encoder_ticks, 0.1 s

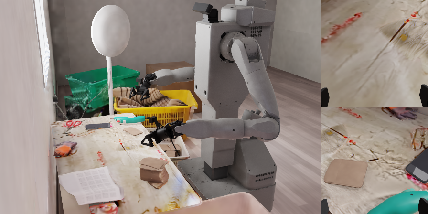R joints 36 -36 -27 108 -24 -11 50, 409 -432 181, 70 58 -42, 64 -77 1, 89. L joints -6 38 -18 -108 17 25 30, 514 141 137, 54 -67 -50, -79 -62 -3, 89. Camera 1016 1697 919, -33 -88 -34, -94 35 0
2452,1640,1742,3281,1771,1922,2617,89,1985,2477,1844,817,2239,2329,2387,89

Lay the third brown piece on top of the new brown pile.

2452,1640,1742,3281,1771,1922,2617,89,1957,2498,1880,817,2258,2312,2393,90
